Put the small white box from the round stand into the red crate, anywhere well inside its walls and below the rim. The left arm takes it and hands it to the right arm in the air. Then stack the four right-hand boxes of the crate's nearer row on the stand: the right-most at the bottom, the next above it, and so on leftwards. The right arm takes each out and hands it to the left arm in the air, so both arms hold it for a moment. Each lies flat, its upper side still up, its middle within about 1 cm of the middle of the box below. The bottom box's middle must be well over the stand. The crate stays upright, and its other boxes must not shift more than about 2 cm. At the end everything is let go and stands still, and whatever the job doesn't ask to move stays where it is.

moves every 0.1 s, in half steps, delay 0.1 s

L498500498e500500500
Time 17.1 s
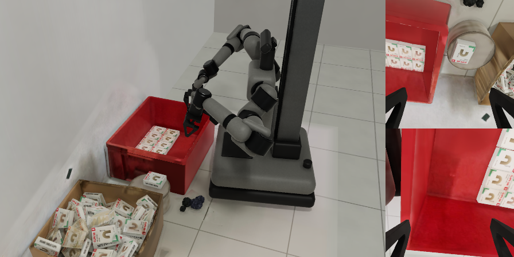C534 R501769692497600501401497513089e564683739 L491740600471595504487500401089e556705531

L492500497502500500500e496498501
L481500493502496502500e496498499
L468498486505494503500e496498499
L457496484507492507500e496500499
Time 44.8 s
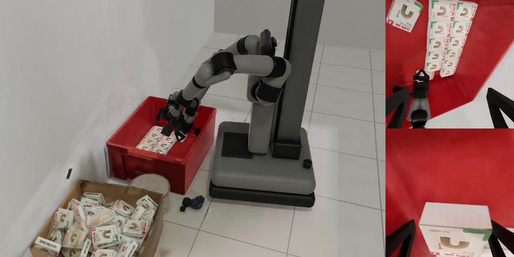C534 R479832716477595523459512409074e535709719 L464758635464584540411456512084e525653580

R498500498500500500480
R500500500500500500488
R500498502500500500484
R500496502500500500485
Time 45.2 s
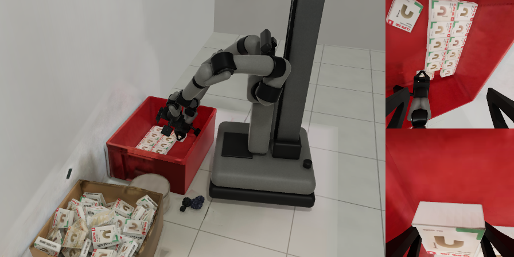C534 R479832716476594522459511409061e534709719 L464758635464584540411456512084e525653580

R500490502500500500485
R500484500
R496466499500498502490
R496454501500496502490
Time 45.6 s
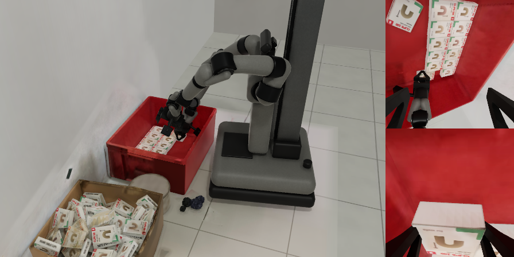C534 R479830715476595522461511409061e535707719 L464758635464584540411456512084e525653580

R493422495502488500490
R490396489506480499490
R478408469508470501490
R474434455510464501490
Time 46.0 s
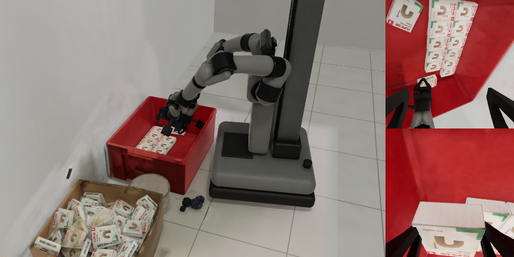C534 R480818713476595521469513406061e536697722 L464758635464584540411456512084e525653580

R480456446510462499490
R486468431510460497490
R480470430510460501490
R475466435510460503490
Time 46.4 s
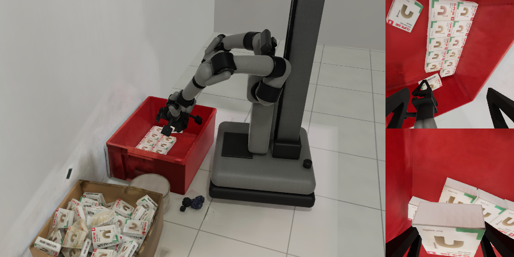C534 R475807701471593520497520402061e534689719 L464758635464584540411456512084e525653580

R479466436510460503490
R481466434508460503490
R481466434508460503490
R481466436508460503490
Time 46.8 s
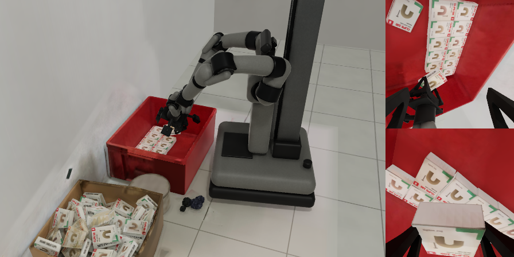C534 R471800689464591518523528407060e530684713 L464758635464584540411456512084e525653580

R483464438508460503490
R484464440509460505490
R484462444509460505490
R486462445507460505490
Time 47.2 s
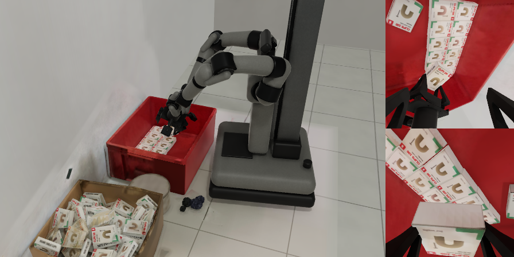C534 R468794679458590514544534417060e527680708 L464758635464584540411456512084e525653580

R487458447507460507490
R487458451507460507490
R487458451507460507490
R488458455507460507490
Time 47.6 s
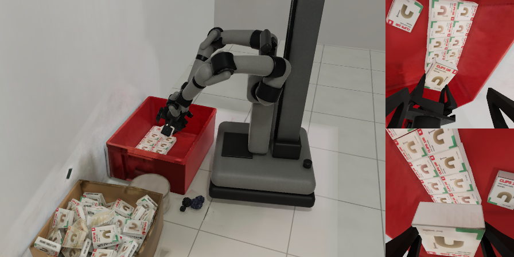C534 R466787668452587505564540434060e526674703 L464758635464584540411456512084e525653580

R490458457505460507490
R490456457505460507490
R490454459503460510490
R490452457501460510490e512476498
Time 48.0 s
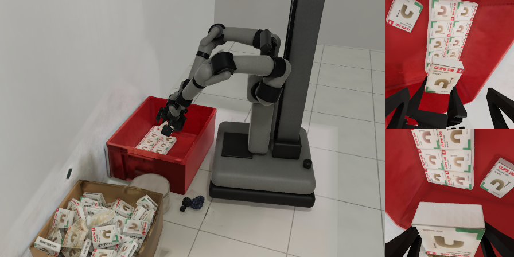C534 R463777659447584493579547460060e527667698 L464758635464584540411456512084e525653580

R491454461503462510490e512478500
R491456461501464510490
R489462477501474508490
R494474485501482504490
